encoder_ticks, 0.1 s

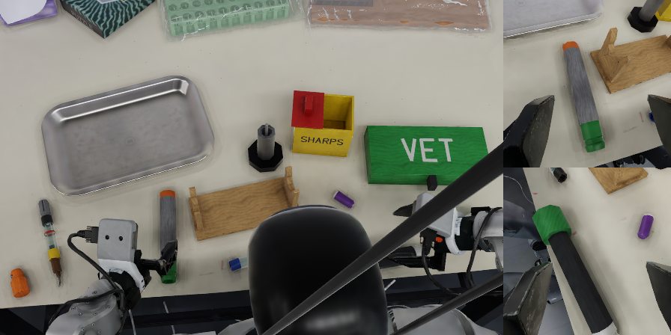R joints 15 -61 -22 -26 29 23 69, 198 -188 96, 32 70 -64, 92 -38 4, 70. L joints 12 42 49 -49 -89 77 7, 219 194 113, 76 -34 -56, -27 -94 21, 70. Camera -104 74 908, 48 -5 -87, -11 -99 0
2219,1357,1792,1758,2378,2305,2833,70,2182,2531,2600,1490,1030,2924,2133,70

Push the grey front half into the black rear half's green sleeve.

2139,1308,1904,1765,2343,2282,2873,56,2186,2621,2443,1501,875,2828,2436,57
